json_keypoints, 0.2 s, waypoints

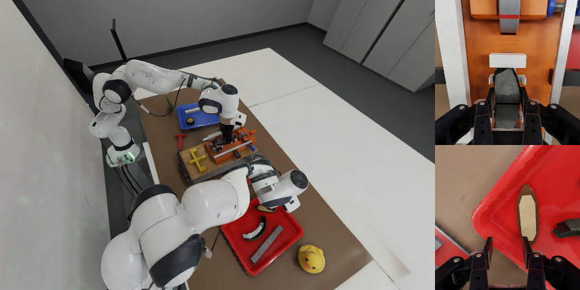R 616 -331 67, 0 19 -98, -65 -75 -14, 42. L 566 32 163, 1 1 -100, 6 -100 -1, 38. Camera 245 -528 951, 26 55 -79, 90 -43 0
{"right": {"points": [615.4, -353.8, 184.7, 635.7, -307.9, 71.4, 595.3, -354.5, 62.4]}, "left": {"points": [565.8, 30.8, 282.6, 568.0, 3.2, 162.3, 564.7, 61.1, 162.9]}}

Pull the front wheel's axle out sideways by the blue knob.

{"right": {"points": [633.2, -353.4, 196.6, 652.6, -288.6, 92.7, 607.3, -328.2, 78.0]}, "left": {"points": [568.4, 30.9, 281.8, 569.9, 21.6, 161.8, 568.8, 41.8, 161.9]}}
